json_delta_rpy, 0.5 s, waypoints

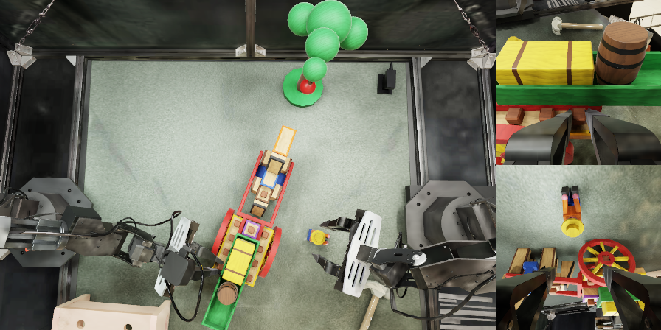R -34 -149 134, 13 49 -86, -95 32 4, 53. L -89 64 102, -30 -82 -49, -94 34 -1, 11. Camera 14 -3 861, 15 1 -99, 1 -100 0

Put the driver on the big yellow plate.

{"right": {"position": {"x": 1.8, "y": -9.6, "z": -42.5}, "rotation": {"roll": -1.0, "pitch": -2.1, "yaw": 5.4}, "grip": 0.93}, "left": {"position": {"x": 0.4, "y": 0.3, "z": -0.2}, "rotation": {"roll": -0.5, "pitch": -0.2, "yaw": -0.4}, "grip": 0.00}}
